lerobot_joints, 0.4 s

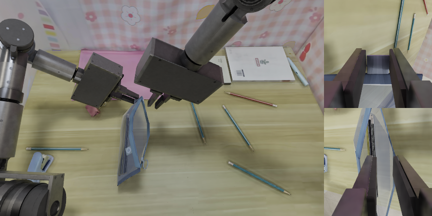R joints 1 98 144 61 -51 38 56, 453 81 185, 0 42 -91, -10 -90 -42, 12. L joints -121 -99 91 -77 -49 102 -25, 532 147 85, -8 -81 -58, 15 -58 80, 17. Camera 212 81 586, 49 -4 -87, -4 -100 2
{"right_j1.pos": 1.5, "right_j2.pos": 98.0, "right_j3.pos": 143.7, "right_j4.pos": 61.1, "right_j5.pos": -50.9, "right_j6.pos": 38.4, "right_j7.pos": 56.2, "right_grip.pos": 15, "left_j1.pos": -120.6, "left_j2.pos": -99.3, "left_j3.pos": 91.2, "left_j4.pos": -76.6, "left_j5.pos": -48.5, "left_j6.pos": 101.7, "left_j7.pos": -25.3, "left_grip.pos": 21}

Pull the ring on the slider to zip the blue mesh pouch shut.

{"right_j1.pos": 5.0, "right_j2.pos": 96.3, "right_j3.pos": 138.1, "right_j4.pos": 72.4, "right_j5.pos": -32.2, "right_j6.pos": 33.4, "right_j7.pos": 42.7, "right_grip.pos": 14, "left_j1.pos": -120.6, "left_j2.pos": -99.3, "left_j3.pos": 91.2, "left_j4.pos": -76.6, "left_j5.pos": -48.5, "left_j6.pos": 101.7, "left_j7.pos": -25.3, "left_grip.pos": 0}
